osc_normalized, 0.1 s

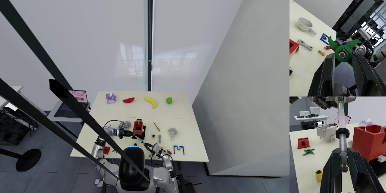R 208 -45 139, 50 86 6, 86 -50 3, 10. L 262 56 208, -7 -99 -10, -79 -1 61, 22. Camera -76 -66 1005, 67 3 -74, 1 -100 -3

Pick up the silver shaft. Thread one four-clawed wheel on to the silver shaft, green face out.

[0.000, 0.000, 0.000, 0.000, 0.000, 0.000, 1.00, -0.005, -0.009, -0.009, 0.000, 0.000, 0.000, 1.00]
